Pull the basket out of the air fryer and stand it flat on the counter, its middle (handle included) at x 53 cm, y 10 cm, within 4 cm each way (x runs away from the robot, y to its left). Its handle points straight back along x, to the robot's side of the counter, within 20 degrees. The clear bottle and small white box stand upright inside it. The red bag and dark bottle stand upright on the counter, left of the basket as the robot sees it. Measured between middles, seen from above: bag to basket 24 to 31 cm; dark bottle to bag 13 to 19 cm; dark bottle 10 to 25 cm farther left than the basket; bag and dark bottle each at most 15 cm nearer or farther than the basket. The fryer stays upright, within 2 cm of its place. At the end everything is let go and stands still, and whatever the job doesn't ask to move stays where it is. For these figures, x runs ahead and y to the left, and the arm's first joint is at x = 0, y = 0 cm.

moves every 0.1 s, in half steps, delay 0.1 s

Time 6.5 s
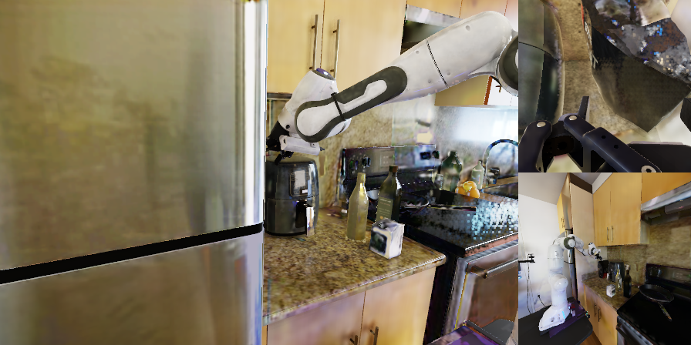C512 R502542474457579544414480453088e617478368

R415504545505502509500
R432504538502502508500
R429506541503502510500
R426504546505504509500
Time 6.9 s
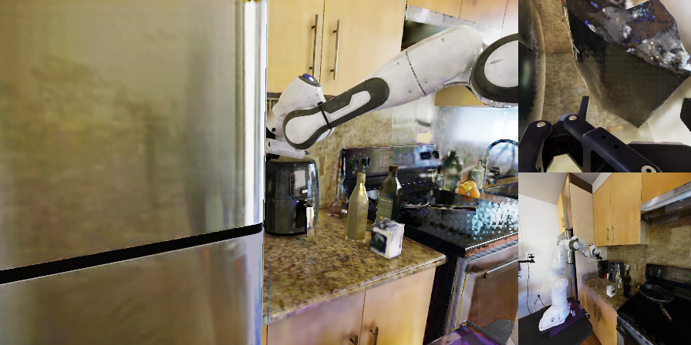C512 R490544477454576545415477453088e611482376

R422502549505504511500
R439502542504502507500
R445502541504502507500
R453498540504502505500
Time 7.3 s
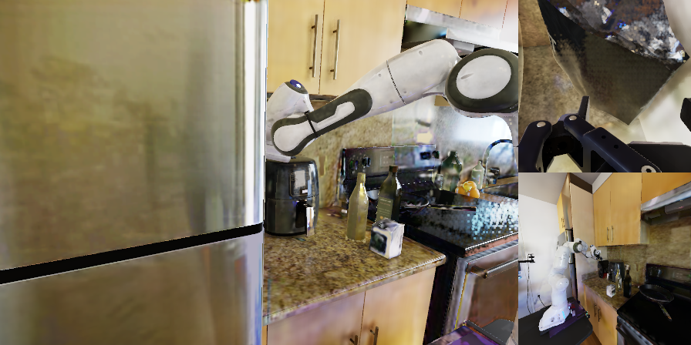C512 R480545481451574546416474453088e605486382

R458496537504504505500
R464494533504504505500
R471496531504502505500
R479494529
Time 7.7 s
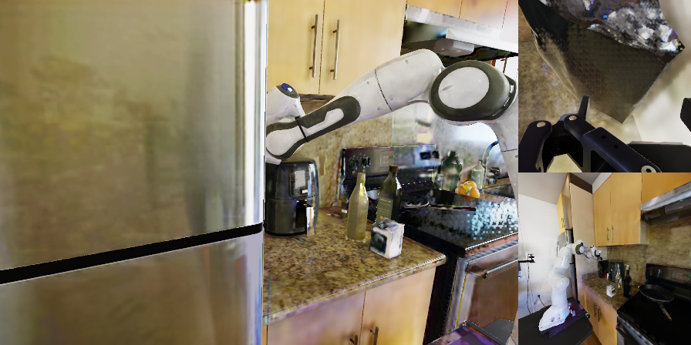C512 R473546483449572547416472453088e601490385

R483494528
R487494527
R486494525504504501500
R488494524
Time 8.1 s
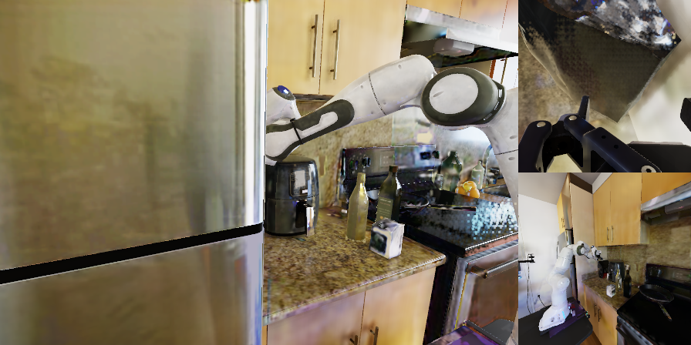C512 R470546485448571548417471453088e598492387

R492496523502504501500
R497494520
R504494520
R507492519
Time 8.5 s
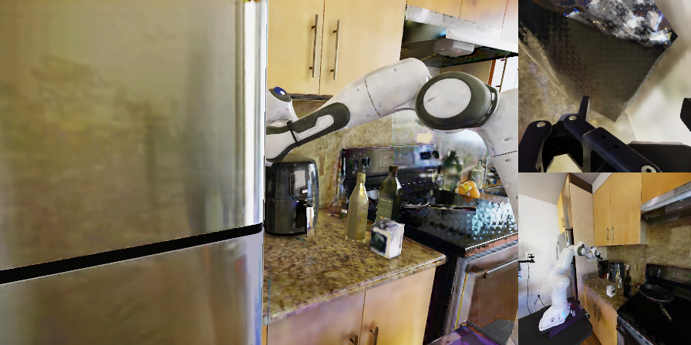C512 R468546485448570548417470453088e597494388

R509492516
R509494516
R508496512
R504498507
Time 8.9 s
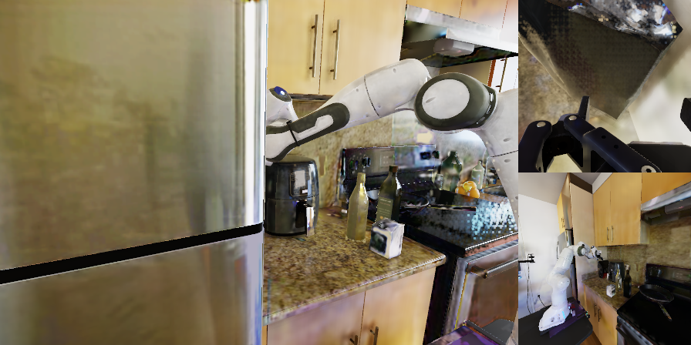C512 R469545487448570549416471454088e596494388

hold
hold
hold
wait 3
R485510519500500500488
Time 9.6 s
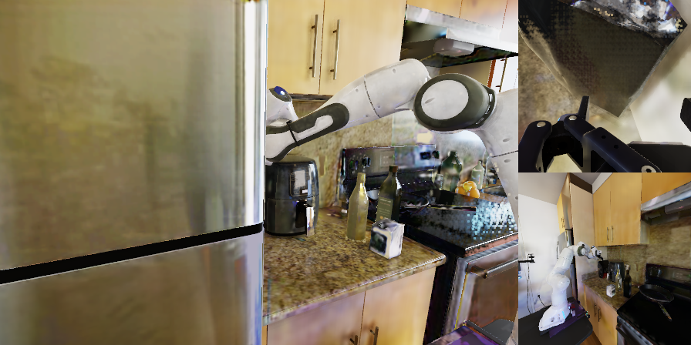C512 R469545487448570549416471454088e596495388

R467518538500500500488
R451532554500498500477
R438544566500498500486
R444540558502496499487
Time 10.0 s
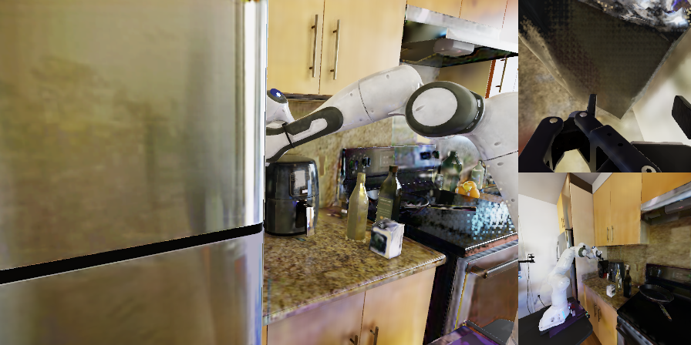C512 R465549492449571549416471455065e592500392

R453544547502496499495
R465544537
R476540526
R483536519
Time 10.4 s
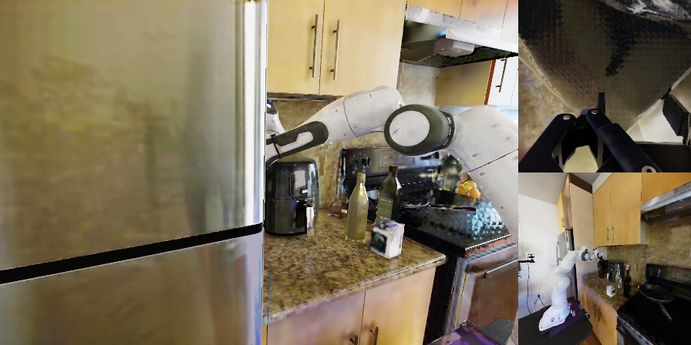C512 R459557498449571549416470455060e587509396

R492518515504496499494
R498502513506496498494
R506490513507496494477
R515490515507496490482
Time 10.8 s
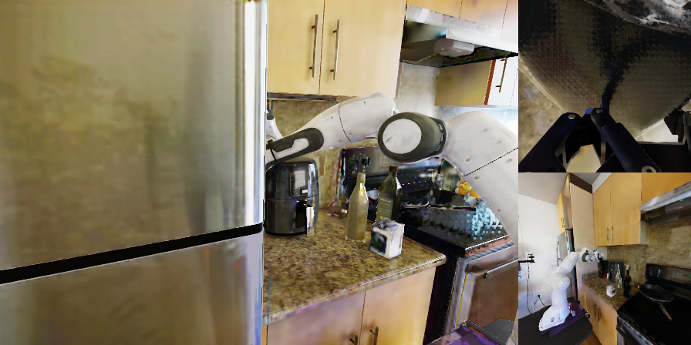C512 R458559499449571549416471455052e585512397

R521488517508496485467
R531490520509496481477
R538494523509498479467
R542496523508498477477
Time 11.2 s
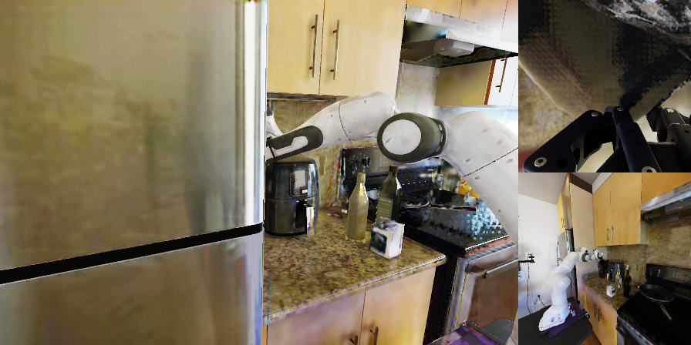C512 R459556500453572551415477453020e584512397

R534500517508498483481
R524502512505498488482
R524488506504500486483
R527472501504502484484
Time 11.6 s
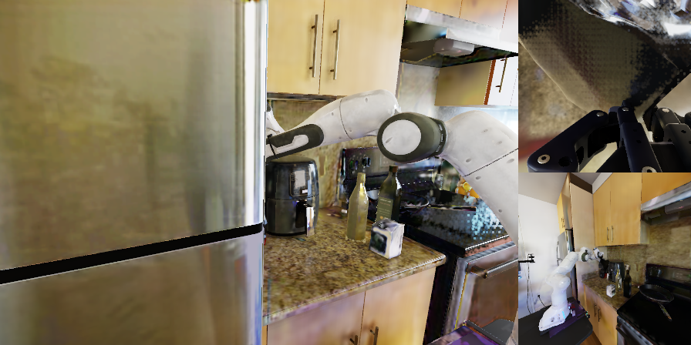C512 R462555501457573553413483453016e584511396

R530456498505502482485
R529440492505502482490
R521444492505502488486
R512450492505500495488
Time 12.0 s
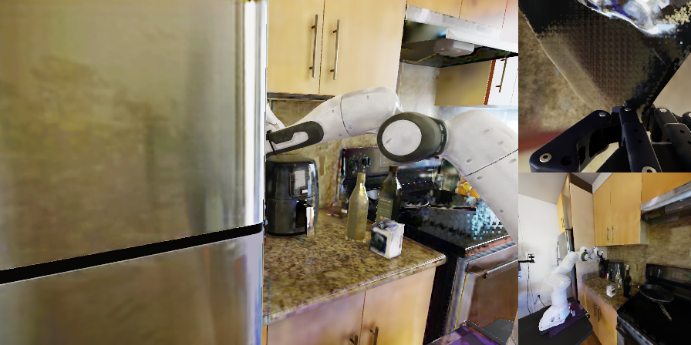C512 R465553501465576554411491456013e584511395

R510454497506498498488
R511456503506498498488
R514456504506498498490
R514456504506498498490
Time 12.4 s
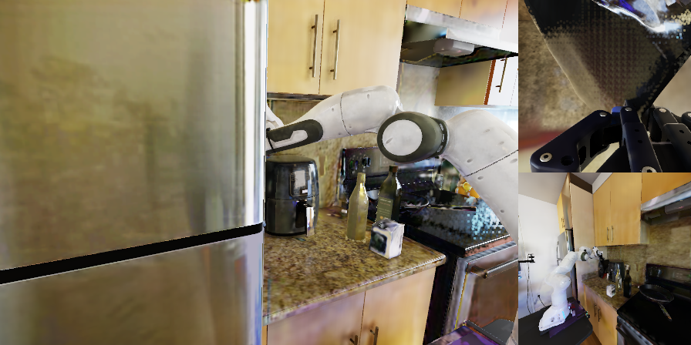C512 R465553500466577555411492456012e583510394

R511458503506498500490
R509466502506498498490
R506478500
R504494499
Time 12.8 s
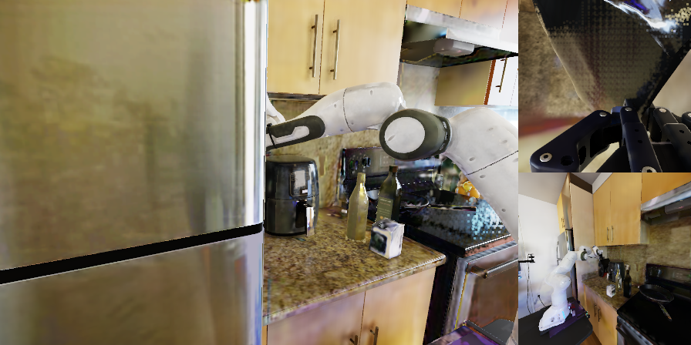C512 R466547501466575557411493455012e584509394

R502504499
R499508498
R499508498
R499506498
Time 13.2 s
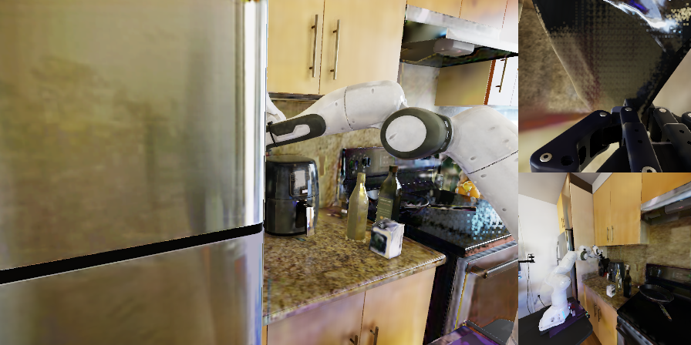C512 R466547501466575557411494455012e584509393

hold
hold
R510498478
R523496456501504502490
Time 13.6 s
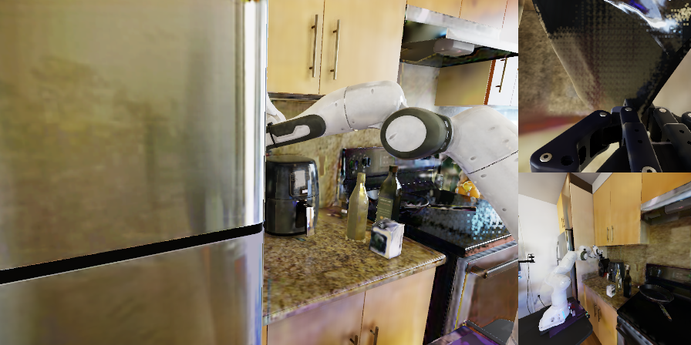C512 R466548500466575556411494455012e585507392

R537494433501506502490
R551492415499510502490
R557492409499510502490
R562494403499510502490
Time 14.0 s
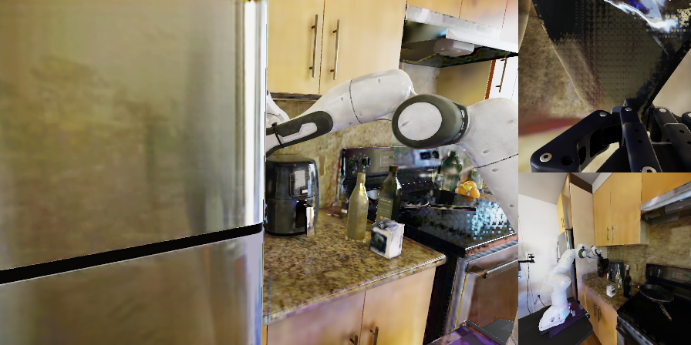C512 R470547492468575558410496456012e589500387

R566496402499510502490
R567496400499510502490
R551498425497508503490
R551498423497506503490
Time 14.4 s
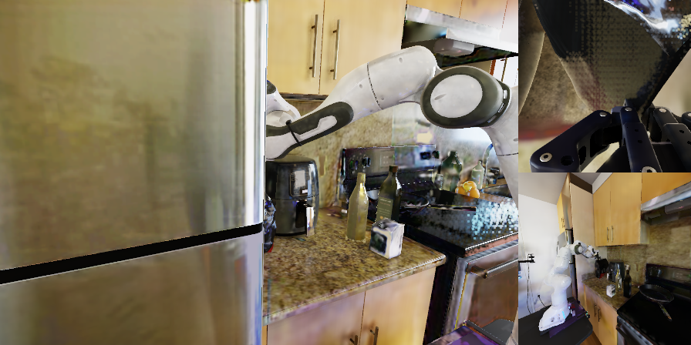C512 R478547479472576559408497460012e596490379

R551500423499506504490
R548500426501506504490
R545502425500504506490
R543504425500502506490
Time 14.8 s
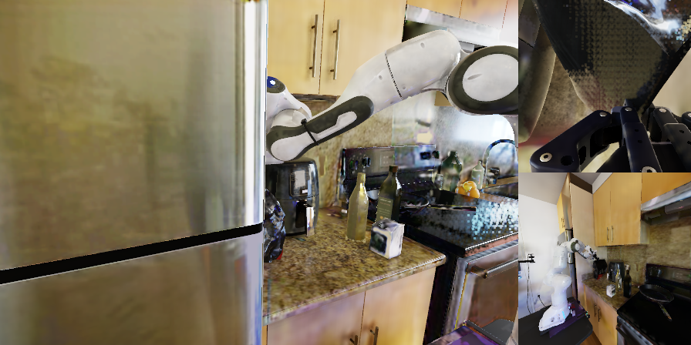C512 R484548470474576559407497462012e603484372

R533512441500502506490
R523520456
R504518472500502508514
R488512480499500511510
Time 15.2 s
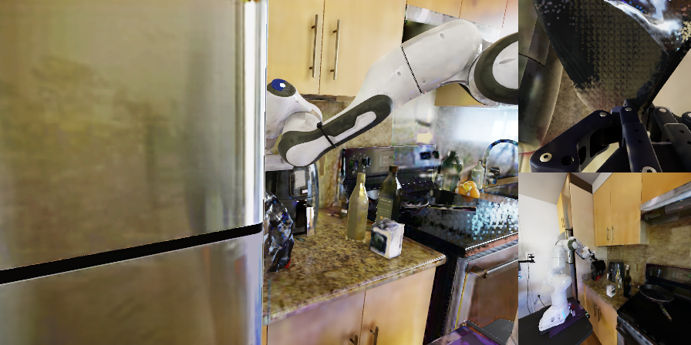C512 R490551463474576559407497463012e607480368

R475504486498500513522
R475516484494502514513
R474536482490504515524
R470550482488504518516
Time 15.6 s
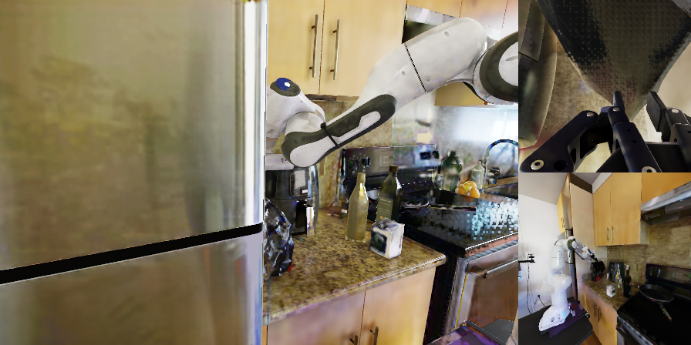C512 R487548462468574560408492461034e608480368

R467558480487504520527
R465562481485504521521
R474540480488502516517
R486516479488502510508
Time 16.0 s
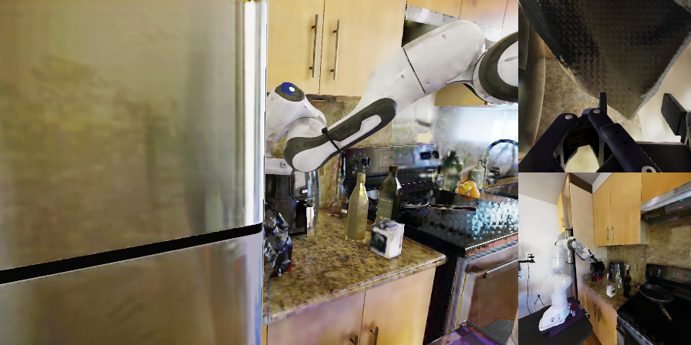C512 R485550460462573557409483461061e609480368

R500494471491504507512
R514480461491504505507
R528484444490504503515
R536498436490504501509
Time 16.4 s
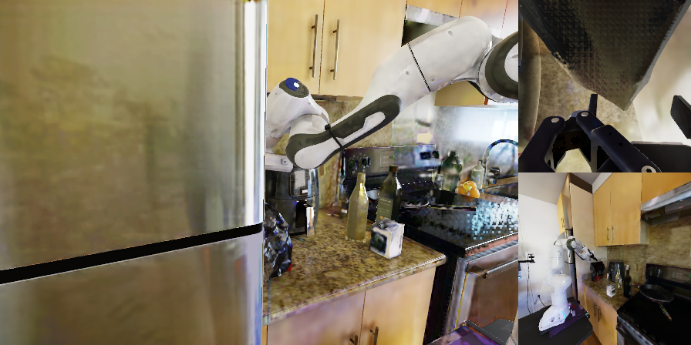C512 R486543459460571558410480461075e612478366

R539512433489504497507
R536520438489504497500
R524528452487504498500
R520530459487504499506
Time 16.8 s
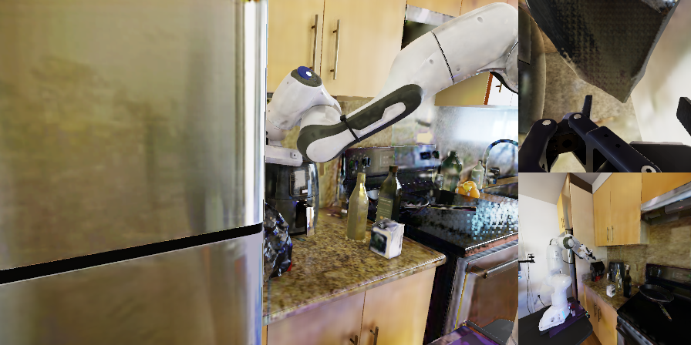C512 R491539452459571558410481461082e618476361

R514532463489504499506
R510532464489504497505
R509532464489504499500
R507530467489504499500
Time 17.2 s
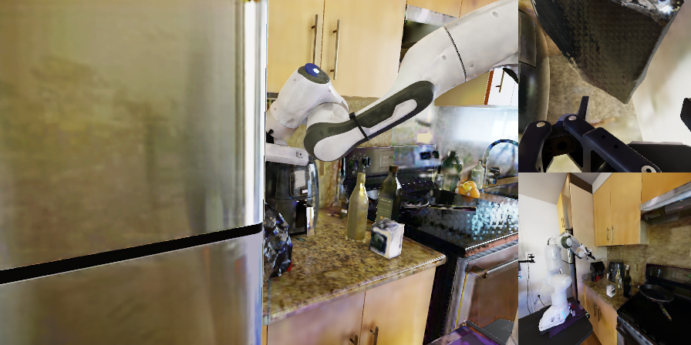C512 R493539450459571557410480461088e621475359

R509530466489504499500
R507528467489504499500
R504530470489506499500
R499532475489506499500
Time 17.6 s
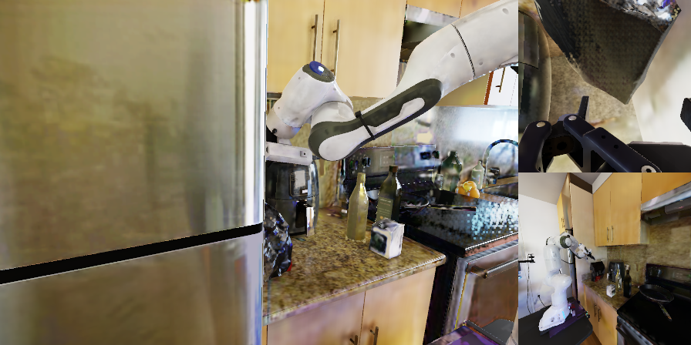C512 R495538448459571557410480461088e623474358

R496534478489506499500
R495534481489506499500
R493534481489506499500
R493534481489506499500
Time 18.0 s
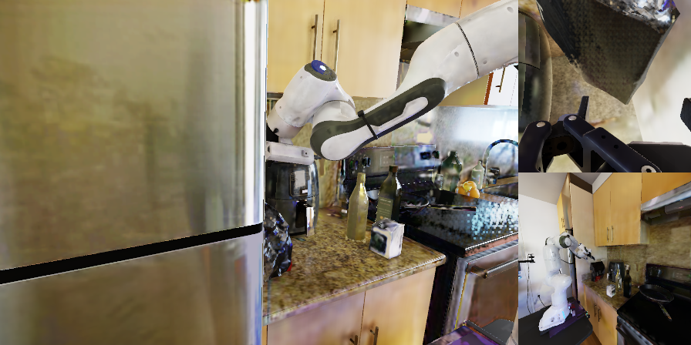C512 R496539447460572557410480461088e624474357

R492530486491504498500
R491522492494502500500
R492512500
R493506506
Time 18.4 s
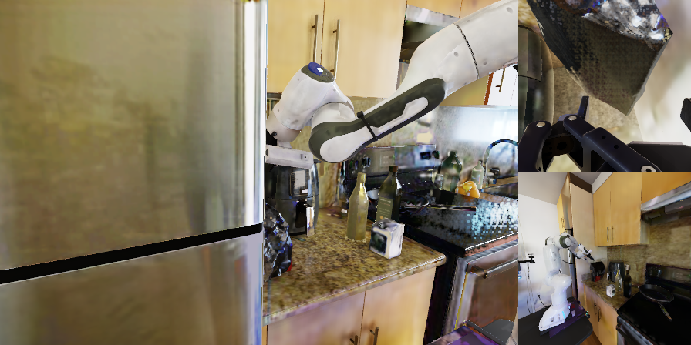C512 R496542444461574555409479464088e624474357

R495502505
R495496505
R495494505
R495494505
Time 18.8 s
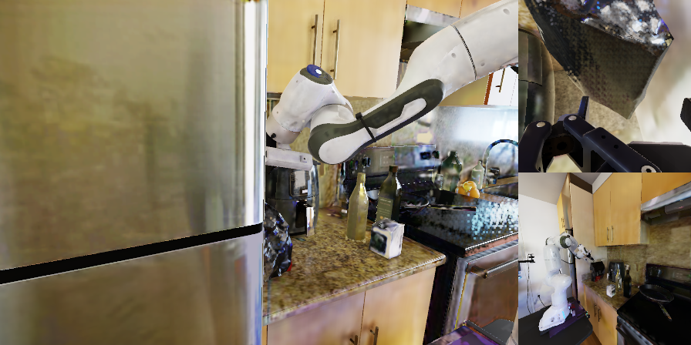C512 R495543444461574555409479464088e623474357

R495494505
R497496505
R497498505
hold
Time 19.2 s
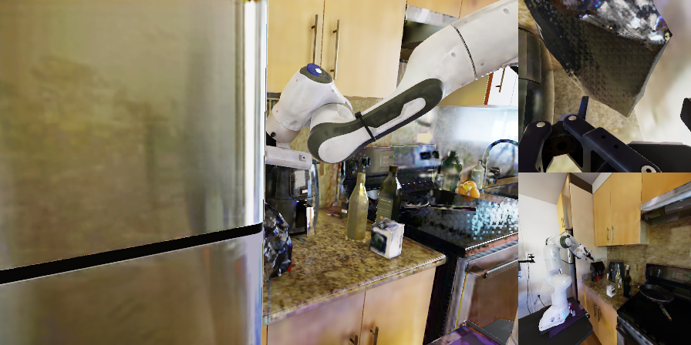C512 R495542445461574555409479464088e623474357

hold
hold
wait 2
R526500511499502498500
R555500524
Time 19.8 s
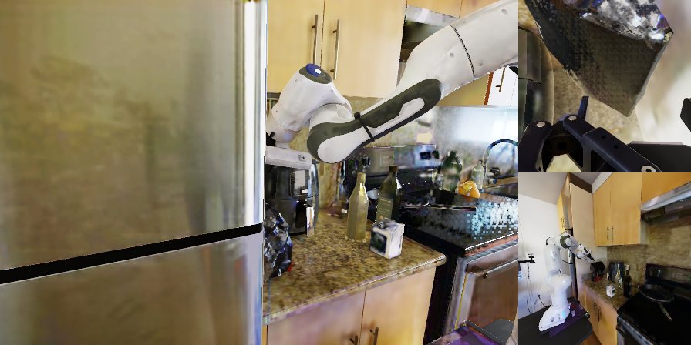C512 R495542445461574555409479464088e623475358

R555500524
R574500525499502496500
R587502521496502495500
R602502521496504495500
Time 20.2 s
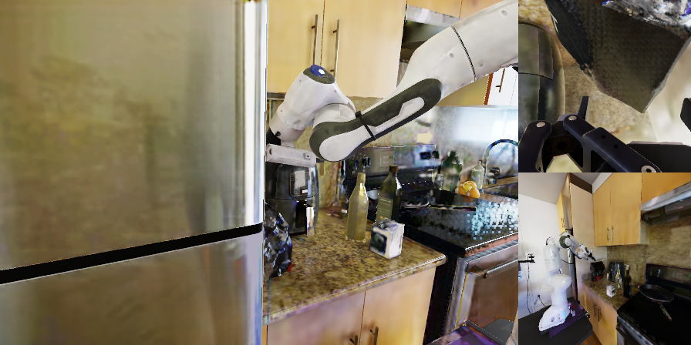C512 R502542452464575555408480467088e625474357

R586500511496502495500
R588500510496502495500
R593502511496502495500
R603506518496504493500
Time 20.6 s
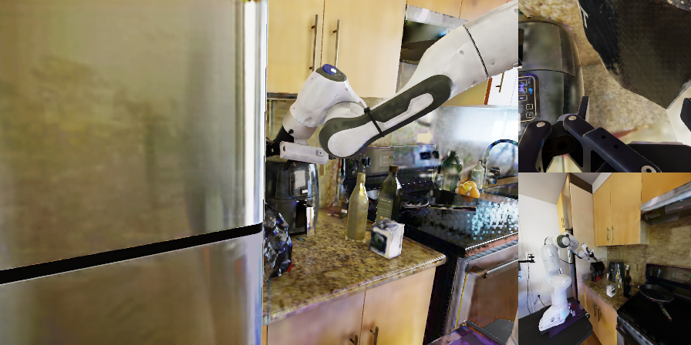C512 R512542457466576555407481470088e629474356

R586506511496502495500
R588506510495502495500
R592506509494502493500
R602506515494504493500
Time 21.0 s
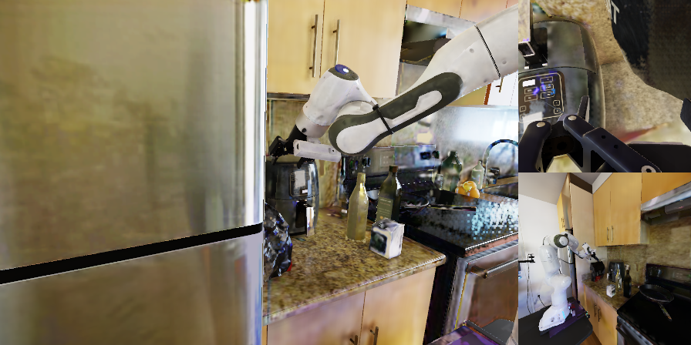C512 R523542462469577555406481473088e633473354

R585506507496502493500
R587506506496502493500
R591508507494502493500
R601508513493504491500
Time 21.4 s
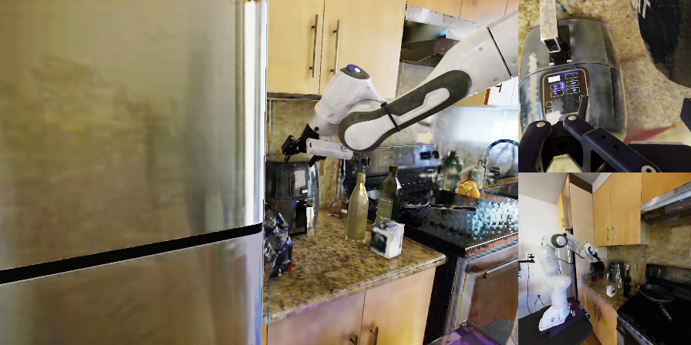C512 R534542467472578555405483475088e637473353

R583508506494502493500
R585508507494502493500
R587508506492502494500
R599510513492504494500
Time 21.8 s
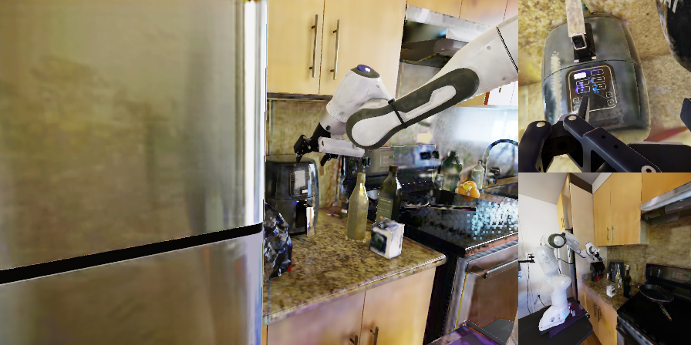C512 R545542472475580555404485478088e640473351

R580508504494502493500
R580508504494502493500
R583510506492502494500
R594510511492502494500
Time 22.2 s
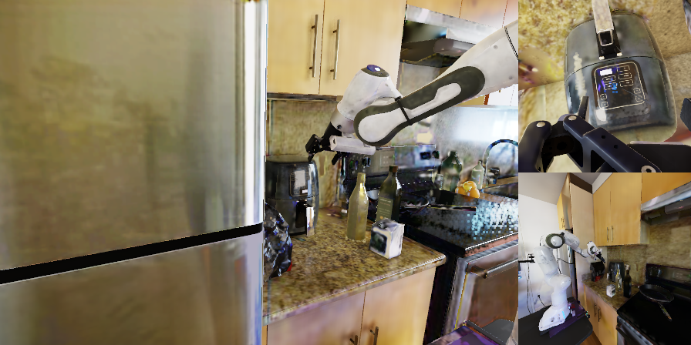C512 R556542477478581554403486482088e643474351

R578510505493502496500
R578510505493502496500
R581510506492502494500
R591510512492502494500
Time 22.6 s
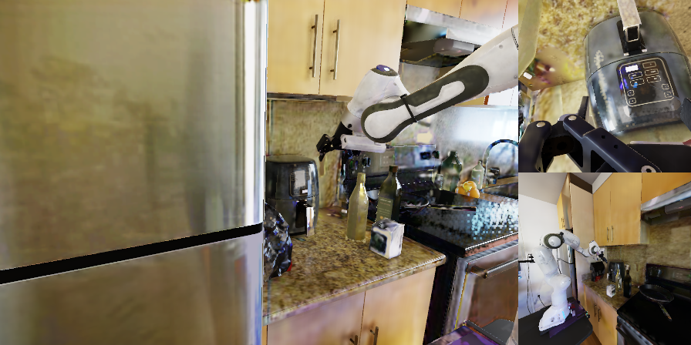C512 R567542482481582554402488485088e645474350

R572508504492502494500
R574506506493502496500
R576506510492502494500
R588506517492502494500
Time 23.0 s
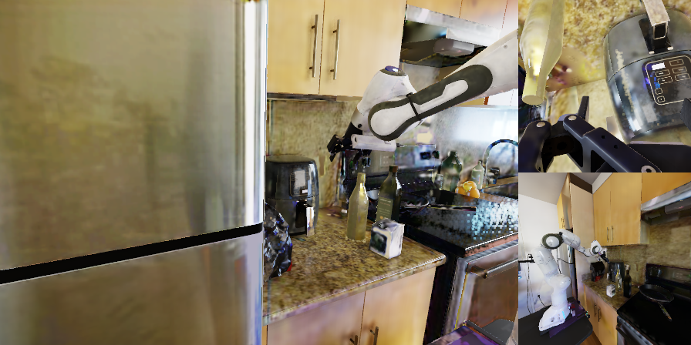C512 R578543486485584553401490488088e646474350

R570504511493502496500
R570502513493502496500
R573502517492502494500
R583502522492502494500
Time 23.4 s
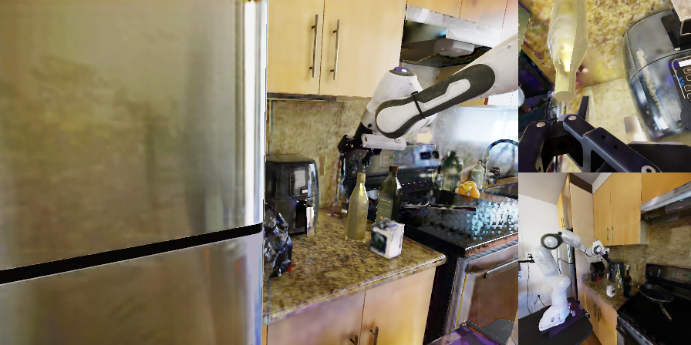C512 R589543490487585552401491490088e647474350

R567504516493502496500
R568506520492502494500
R571508523492502494500
R582508531490504494500
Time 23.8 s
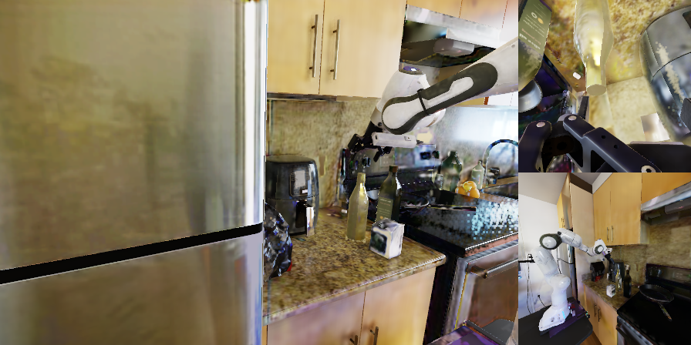C512 R599542494490586551401492493088e648474351

R563508524492502494500
R566508527492504494500
R568508528492504494500
R580510533490504493500
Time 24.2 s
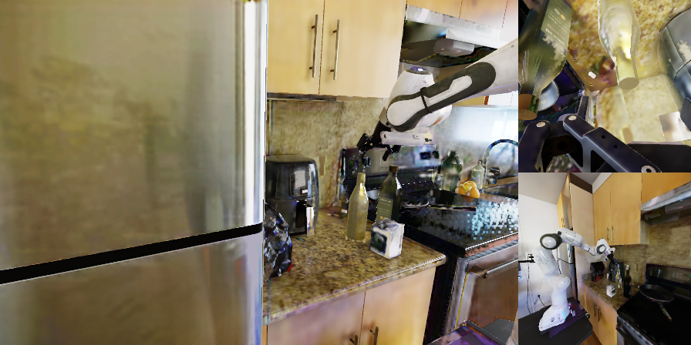C512 R610542499493586550400494496088e648474353

R565508525492502494500
R568508526492502494500
R570508528492502494500
R575508531490504494500
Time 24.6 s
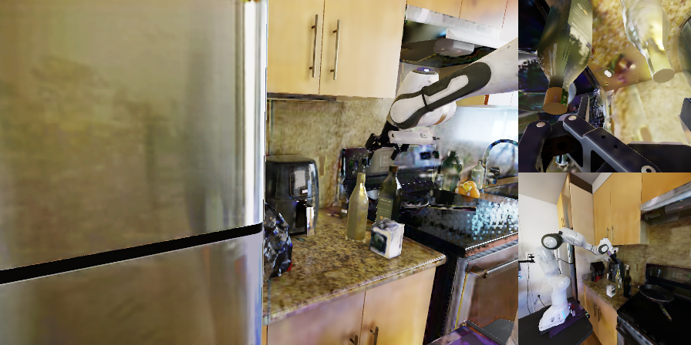C512 R620542504495587548400496498088e646474356

R558508523492502494500
R552508521492502494500
R543510519492502494500
R542510517493502496500
